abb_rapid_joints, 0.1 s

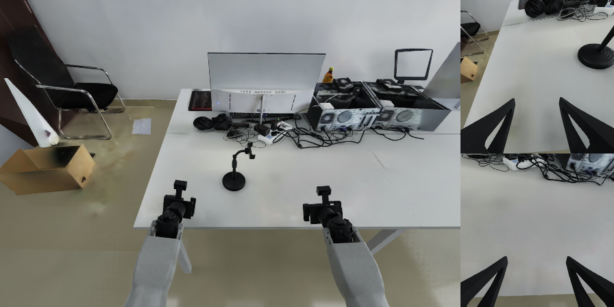R joints 5 -8 0 98 1 -39 0, 604 -286 85, 81 -8 -58, 0 -99 14, 89. L joints -4 8 -3 -98 0 37 2, 620 248 97, 83 0 -55, -8 -99 -12, 69. Torso joints -240. Base. Camera 159 60 802, 72 0 -70, 1 -100 1
T_ROB_R: MoveAbsJ [5.3,-7.8,-0.4,98.4,0.5,-39.2,-0.2], vmax, fine, tool0;
T_ROB_R: g_MoveTo 89.1;
T_ROB_L: MoveAbsJ [-3.9,8.3,-2.6,-98.1,-0.2,37.3,1.7], vmax, fine, tool0;
T_ROB_L: g_MoveTo 69.0;
Set_torso [-240.0];
Set_base [0.0,0.0,0.0];

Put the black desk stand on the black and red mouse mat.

T_ROB_L: MoveAbsJ [-2.6,7.8,-4.1,-98.1,0.0,35.9,2.6], vmax, fine, tool0;
T_ROB_L: g_MoveTo 69.9;
